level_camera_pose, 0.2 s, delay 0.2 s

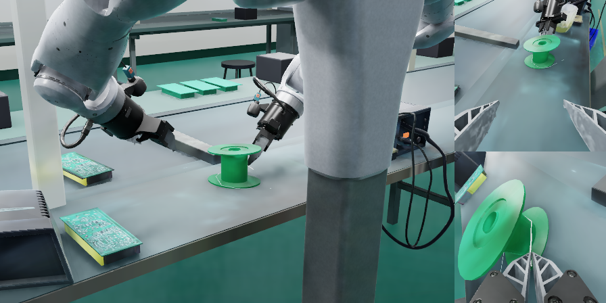R 52 425 1190, -55 70 -45, -6 50 86, 0. L -137 322 982, 39 67 63, 85 0 -53, 82. Camera 460, 0 32 95, 100 0 0
R513606547445570455494550586000 L466581495539567563585500447082

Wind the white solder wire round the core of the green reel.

R514607543437566460518562576000 L466581496539567563585500447083
